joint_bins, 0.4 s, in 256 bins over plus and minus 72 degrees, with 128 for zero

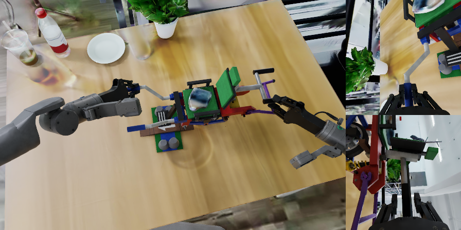R joints 27 51 -43 -63 -58 -51 -38, 507 -227 205, 51 86 0, 0 -1 100, 31. L joints -79 67 108 -104 -25 4 -2, 524 174 189, 68 -55 -49, -67 -21 -71, 13. Camera 123 25 878, 43 4 -90, 10 -100 0

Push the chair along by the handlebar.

129 126 128 129 128 128 128 0 128 128 128 128 128 128 128 0
